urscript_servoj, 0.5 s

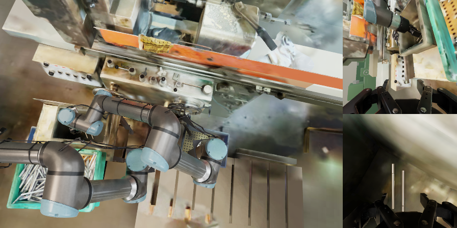R joints 152 -49 75 -115 -90 224, 227 499 41, -1 0 -100, 31 -95 0, 80. L joints 170 -60 70 -71 -143 29, 192 795 278, 74 -42 -53, -50 19 -85, 70. Camera -51 117 1288, 24 -10 -97, -13 -99 7
servoj([2.6558, -0.8557, 1.3030, -2.0152, -1.5676, 3.9034]) # right
rq_move(21) # right
servoj([2.9617, -1.0525, 1.2153, -1.2465, -2.5039, 0.5033]) # left
rq_move(51) # left

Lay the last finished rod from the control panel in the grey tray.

servoj([2.6541, -0.8592, 1.3014, -2.0149, -1.5659, 3.9031]) # right
rq_move(22) # right
